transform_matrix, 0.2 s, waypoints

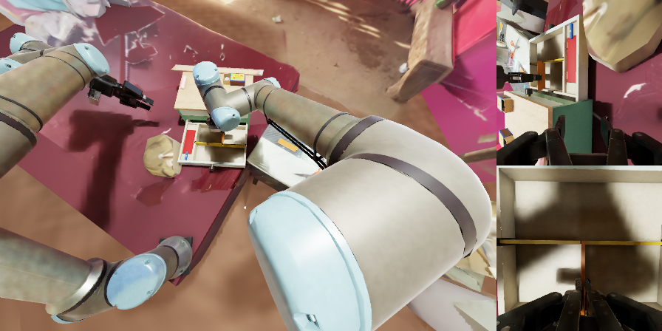R 553 101 66, 0 0 -100, 8 100 0, 5. L 633 419 160, -6 -70 -71, 5 71 -71, 50. Camera 180 -2 680, 30 -3 -95, -3 -100 2
right matrix: -0.997 0.080 0.004 0.553 0.080 0.997 0.002 0.101 -0.004 0.002 -1.000 0.066; gripper: 0.005
left matrix: -0.997 0.053 -0.057 0.633 0.077 0.705 -0.704 0.419 0.003 -0.707 -0.707 0.160; gripper: 0.050

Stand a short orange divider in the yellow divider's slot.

right matrix: -0.997 0.082 0.003 0.552 0.082 0.997 0.001 0.101 -0.003 0.001 -1.000 0.059; gripper: 0.000
left matrix: -0.997 0.053 -0.057 0.633 0.077 0.707 -0.703 0.419 0.003 -0.705 -0.709 0.160
